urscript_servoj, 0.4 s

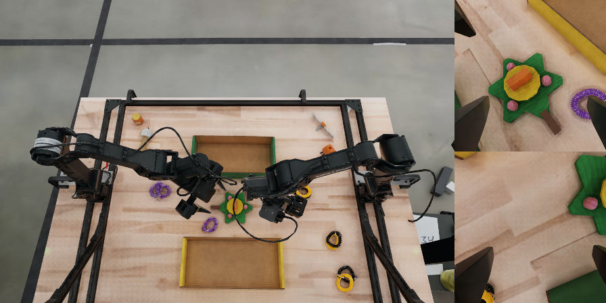R joints 8 106 76 -56 0 -58, -46 -117 85, -1 8 -100, 42 90 7, 80. L joints 1 94 50 -7 16 33, -43 58 103, -26 -62 -74, -81 56 -18, 79. Camera -301 6 1047, 41 1 -91, 0 -100 -1
servoj([0.1375, 1.8565, 1.3245, -0.9794, -0.0072, -1.0078]) # right
rq_move(3) # right
servoj([0.0215, 1.6366, 0.8808, -0.1240, 0.2760, 0.5797]) # left
rq_move(4) # left

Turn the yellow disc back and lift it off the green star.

servoj([0.1289, 1.9546, 1.4460, -1.0149, -0.0076, -1.1084]) # right
rq_move(0) # right
servoj([0.0135, 1.5832, 0.7092, 0.1156, 0.2496, 0.4177]) # left
rq_move(0) # left
